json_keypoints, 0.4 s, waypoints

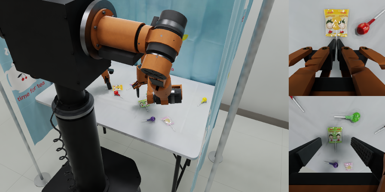R 415 -123 64, 0 0 -100, 70 -71 1, 73. L 448 132 17, 10 -14 -99, -82 -57 0, 3. Camera -544 -562 902, 71 33 -63, 43 -90 1
{"right": {"points": [414.9, -122.5, 183.6, 382.9, -90.0, 63.3, 447.9, -155.9, 63.8]}, "left": {"points": [435.8, 148.9, 135.3, 438.2, 125.6, 17.1, 457.4, 139.0, 17.1]}}

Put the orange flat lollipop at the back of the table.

{"right": {"points": [414.0, -119.9, 183.7, 380.9, -87.7, 63.6, 446.0, -153.6, 63.7]}, "left": {"points": [435.7, 149.0, 141.6, 439.4, 126.7, 23.3, 455.8, 138.1, 23.4]}}
